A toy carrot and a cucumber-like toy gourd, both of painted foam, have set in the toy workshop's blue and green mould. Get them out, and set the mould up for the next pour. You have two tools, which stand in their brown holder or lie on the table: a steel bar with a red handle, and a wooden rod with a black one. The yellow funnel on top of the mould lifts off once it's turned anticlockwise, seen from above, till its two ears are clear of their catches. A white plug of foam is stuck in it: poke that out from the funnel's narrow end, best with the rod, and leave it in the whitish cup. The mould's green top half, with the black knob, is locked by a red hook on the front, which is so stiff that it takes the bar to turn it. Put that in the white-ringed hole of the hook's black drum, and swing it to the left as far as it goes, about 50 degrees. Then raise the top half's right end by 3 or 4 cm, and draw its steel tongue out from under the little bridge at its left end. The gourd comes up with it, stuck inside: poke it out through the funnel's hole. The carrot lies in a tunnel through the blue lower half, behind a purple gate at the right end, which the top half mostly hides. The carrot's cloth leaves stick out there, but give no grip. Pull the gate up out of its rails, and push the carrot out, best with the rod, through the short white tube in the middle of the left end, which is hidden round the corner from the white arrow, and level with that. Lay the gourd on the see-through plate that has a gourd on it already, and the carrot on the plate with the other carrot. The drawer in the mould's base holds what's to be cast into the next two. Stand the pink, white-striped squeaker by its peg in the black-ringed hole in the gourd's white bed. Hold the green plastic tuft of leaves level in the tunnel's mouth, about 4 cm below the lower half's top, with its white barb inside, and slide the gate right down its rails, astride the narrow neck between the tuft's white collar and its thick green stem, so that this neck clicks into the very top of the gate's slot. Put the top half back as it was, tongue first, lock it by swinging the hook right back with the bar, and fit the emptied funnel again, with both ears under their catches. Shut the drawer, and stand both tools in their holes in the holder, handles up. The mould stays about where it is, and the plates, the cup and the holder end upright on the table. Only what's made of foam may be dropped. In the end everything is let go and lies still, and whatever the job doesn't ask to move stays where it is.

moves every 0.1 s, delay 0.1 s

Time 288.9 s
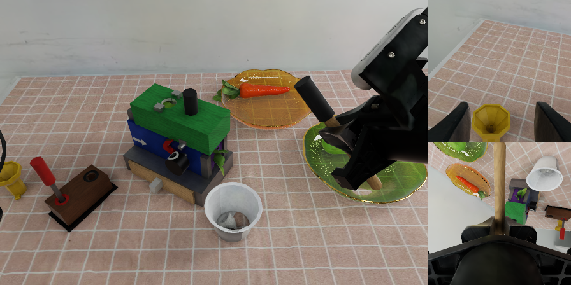C545 R534569321463562570431532435013 L403584326471533590595496532042

R496496502 L540474496512512496500
R496496502 L541480501509513495500
R496496502 L542483502508514493500
R496496502 L545484504506515493500
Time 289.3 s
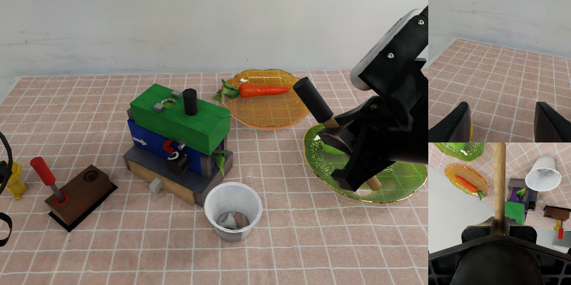C545 R534569320462562569431531435013 L415578324483525595597489520042

R496496502 L542486504506514493500
R496496502 L543486502505515493500
R496496502 L544485500505515493500
R497497502 L542485499504514492500
